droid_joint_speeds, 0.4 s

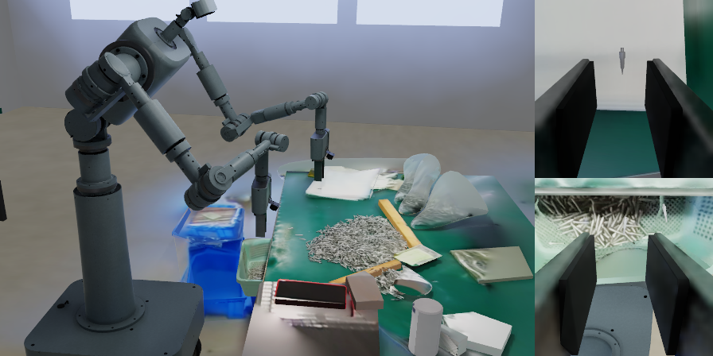R joints -4 78 30 -91 41 103 61, 383 -123 33, -1 -1 -100, 0 -100 1, 28. L joints -164 -91 114 -85 -11 110 -15, 560 317 68, 0 0 -100, -19 -98 0, 28. Camera 570 -1776 821, -9 93 -34, 99 10 0

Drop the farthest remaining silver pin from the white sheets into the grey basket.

[0.21, 0.23, 0.28, 0.71, -0.08, -0.12, 0.05, 0.70, 0.00, 0.00, 0.00, 0.00, 0.00, 0.00, 0.00, 0.69]
